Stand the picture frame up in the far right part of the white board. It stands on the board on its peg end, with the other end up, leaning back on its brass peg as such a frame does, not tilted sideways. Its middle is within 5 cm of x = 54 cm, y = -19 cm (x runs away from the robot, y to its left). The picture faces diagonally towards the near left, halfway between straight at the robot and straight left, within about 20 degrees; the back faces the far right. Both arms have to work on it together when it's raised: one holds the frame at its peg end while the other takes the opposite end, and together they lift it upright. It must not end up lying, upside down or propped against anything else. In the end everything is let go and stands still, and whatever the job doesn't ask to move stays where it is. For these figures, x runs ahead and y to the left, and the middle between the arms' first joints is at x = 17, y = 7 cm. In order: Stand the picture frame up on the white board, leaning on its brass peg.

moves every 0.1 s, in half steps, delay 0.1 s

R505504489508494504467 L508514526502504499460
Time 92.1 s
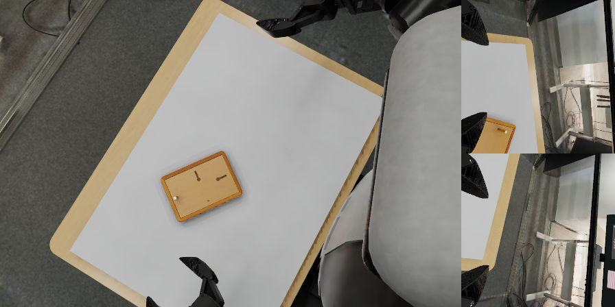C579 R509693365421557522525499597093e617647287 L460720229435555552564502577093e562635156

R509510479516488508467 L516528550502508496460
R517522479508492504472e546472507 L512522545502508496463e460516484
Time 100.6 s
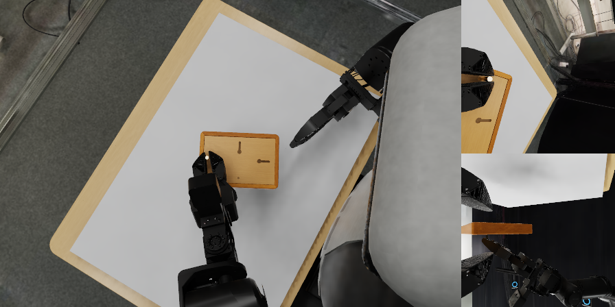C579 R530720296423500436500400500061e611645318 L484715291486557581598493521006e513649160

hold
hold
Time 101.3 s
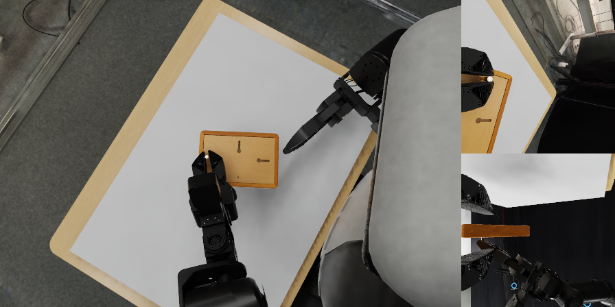C579 R525721291423500436501400500047e609647316 L484715291486557581598493521006e513649161

R472500481
R469500477
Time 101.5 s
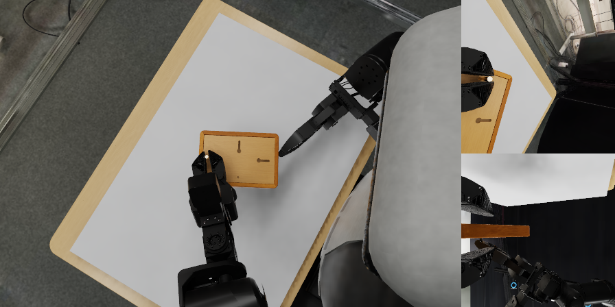C579 R522721289423500436501400500046e607647315 L484715291486557581598493521006e513649161

R476500483
R481498487
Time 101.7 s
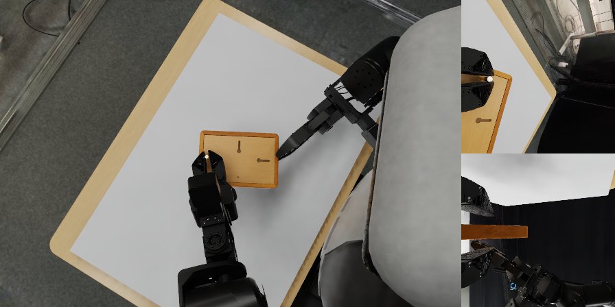C579 R520722288423499436501400500046e607648314 L484715291486557581598493521006e513649161

R485498489e492502506
R483498490e490502507
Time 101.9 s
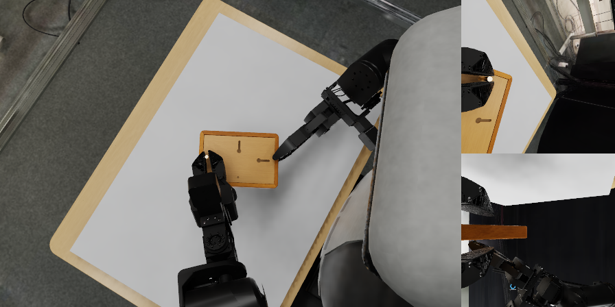C579 R519721286423499436501400500046e606648314 L484715291486557581598493521006e513649161

R487500492
R488500494501498502500
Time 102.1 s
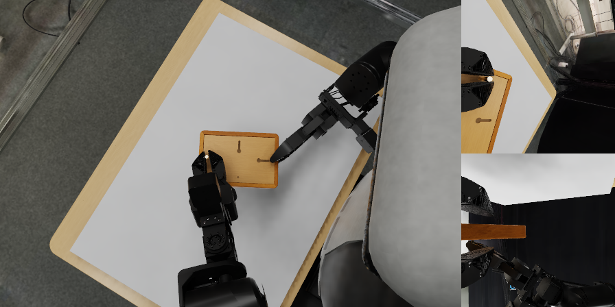C579 R518722285423500436501400500046e605648314 L484715291486557581598493521006e513649161

R484498492
R489498495
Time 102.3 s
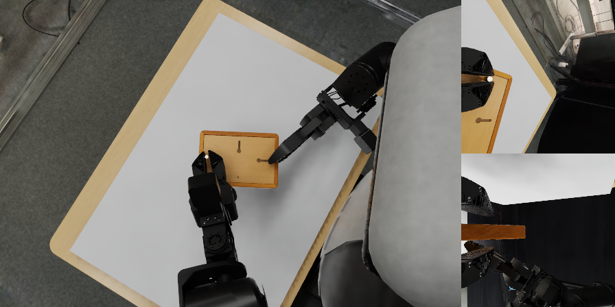C579 R516721284424499435502400499046e605649314 L484715291486557581598493521006e513649161

R494498499500500500460
R497500500500500500460
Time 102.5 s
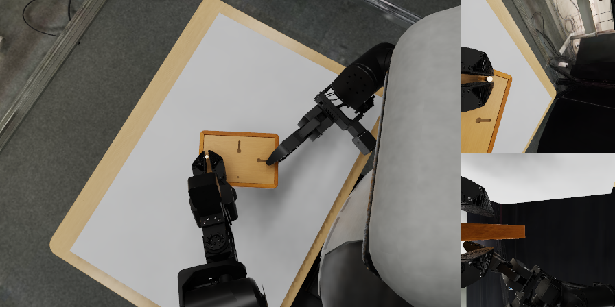C579 R516721284424499435502400499036e604649314 L484715291486557581598493521006e513649161

R498500501500500500464
R498500501500500500480
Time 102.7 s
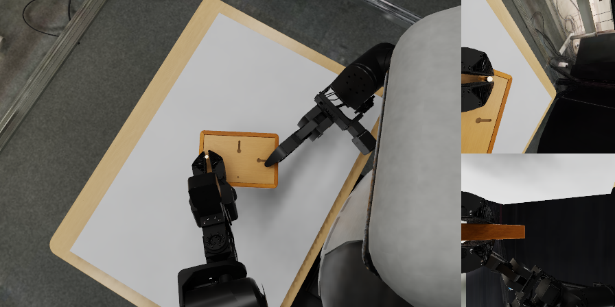C579 R516721284424499435502400499021e604649314 L484715291486557581598493521006e513649161

R498500501500500500480
R498500501500500500480
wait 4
R501490502499500491490 L500502500500500490495
R502480503500498483490 L500502500502500482495
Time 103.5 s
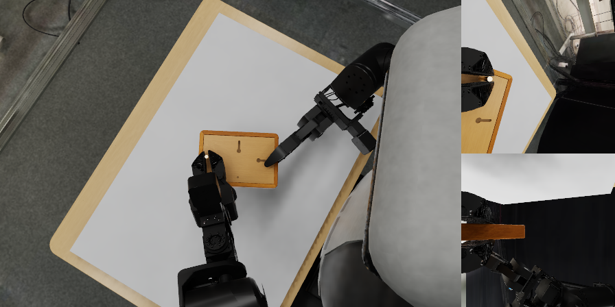C579 R516721284424501435499400500021e606648315 L484715291487558580597491521006e513649161

R504466509503498473490 L501500504504498471495
R504460512504498468490 L501502504504496463495
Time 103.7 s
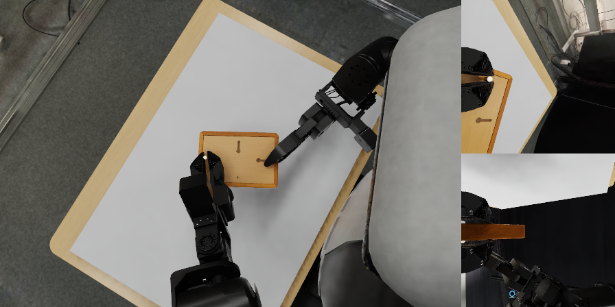C579 R516718284425509434488401500021e610646316 L484715291492558581596482522006e513650162

R503456515504496468490 L501500509504496463495
R501456516503496466490 L501500509504496463495
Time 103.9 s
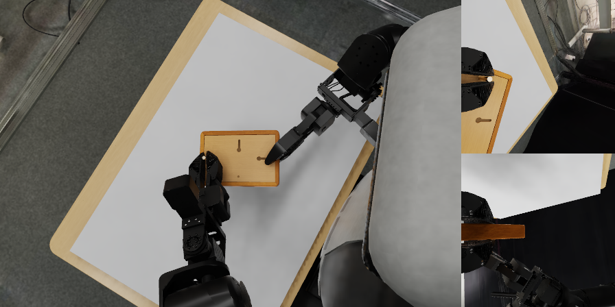C579 R516714285428519433476403498021e614643317 L484716291499558581592469523006e512650163

R500458514503496466490 L505500507504496463495
R499458513504498468490 L505502507504496463495
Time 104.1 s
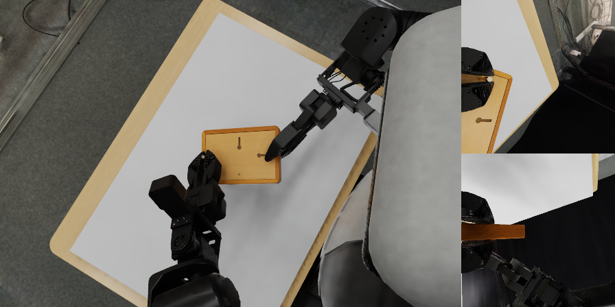C579 R517710286433529432463407497021e617642317 L484716292506557582587457524006e511651166

R496460512504498468490 L505502507504496463495
R494460512503498466490 L506502505504496463495
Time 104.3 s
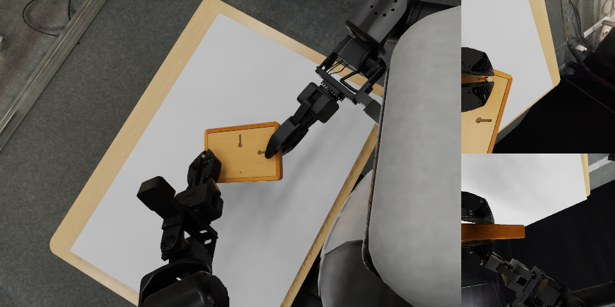C579 R516707287438539432451413495021e618641318 L485716292512555583580445525006e511652168

R492462510503496466490e507476541 L508504504504496463495
R491464509501496467490e504472551 L508504504502496464495
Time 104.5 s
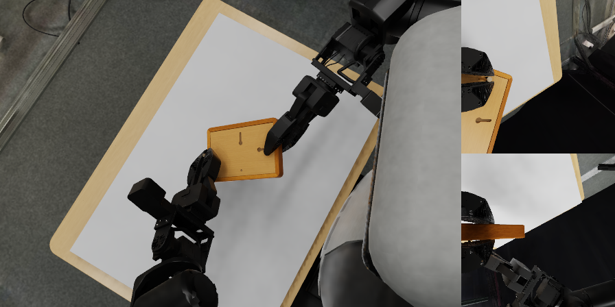C579 R516703288444547432440420494021e618640321 L486716293518552584572435525006e510653171

R491464509502496464490 L511506502501496463495
R490464507502496464490 L514504502502496462495
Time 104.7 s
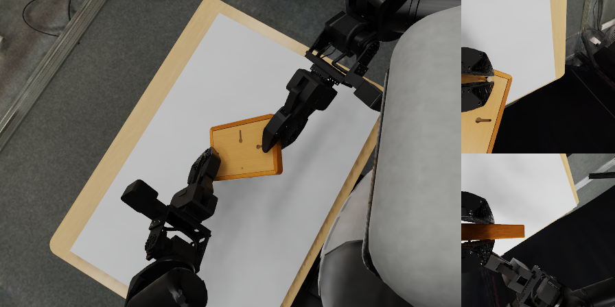C579 R515699288452554431430429493021e618637326 L487716294523549584563426525006e509653173

R489464508503496466490 L514504502502496462495
R489466508503496466490 L515502504502496462495
